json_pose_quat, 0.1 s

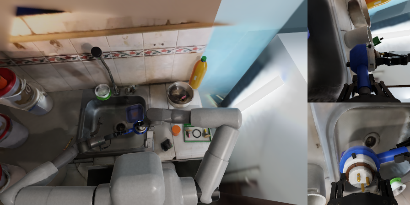R 358 23 294, 16 33 -93, -7 94 32, 59. L 337 121 274, 33 -90 -27, -15 -33 93, 24. Camera 42 -45 1238, 45 -2 -89, -8 -100 -2
{"right": {"position": [0.358, 0.023, 0.294], "rotation": [0.083, -0.021, 0.982, 0.167], "gripper": 0.059}, "left": {"position": [0.337, 0.121, 0.274], "rotation": [0.578, 0.794, 0.039, 0.182], "gripper": 0.024}}

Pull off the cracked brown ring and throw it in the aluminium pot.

{"right": {"position": [0.357, 0.022, 0.297], "rotation": [0.082, -0.022, 0.982, 0.166], "gripper": 0.018}, "left": {"position": [0.337, 0.120, 0.274], "gripper": 0.000}}
